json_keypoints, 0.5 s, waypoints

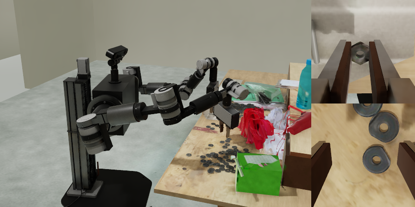R 683 -202 52, 2 28 -96, 61 -77 -21, 41. L 619 128 42, 0 0 -100, -20 -98 0, 11. Base. Head -18 22. Camera 570 -1861 802, -13 93 -34, 99 14 0
{"right": {"points": [680.1, -236.1, 166.8, 663.9, -178.8, 58.2, 701.1, -225.9, 45.1]}, "left": {"points": [618.3, 128.3, 162.0, 615.5, 113.3, 41.9, 621.8, 143.6, 42.0]}, "base": [0.0, 0.0, 0.000], "head": [-0.313, 0.383]}

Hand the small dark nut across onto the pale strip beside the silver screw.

{"right": {"points": [684.0, -263.5, 161.3, 663.1, -241.1, 41.3, 705.0, -285.9, 41.3]}, "left": {"points": [618.4, 128.3, 162.0, 616.1, 115.9, 42.0, 621.3, 141.0, 42.0]}, "head": [-0.310, 0.383]}
